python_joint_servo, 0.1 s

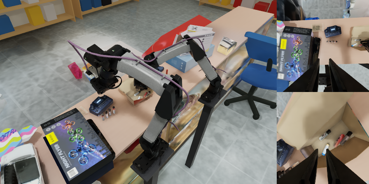R joints 54 128 105 -55 19 97, 328 45 76, 38 -3 -93, -66 -71 -24, 19. L joints 12 75 90 -80 6 12, 273 352 294, 44 -1 -90, -2 -100 0, 23. Camera -289 714 857, 51 -55 -66, -73 -68 0
right.servo_j([0.938, 2.239, 1.837, -0.963, 0.331, 1.690])
right.gripper.move(0.019)
left.servo_j([0.218, 1.308, 1.564, -1.388, 0.105, 0.217])
left.gripper.move(0.023)

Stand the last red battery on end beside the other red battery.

right.servo_j([0.853, 2.222, 1.892, -1.113, 0.165, 1.803])
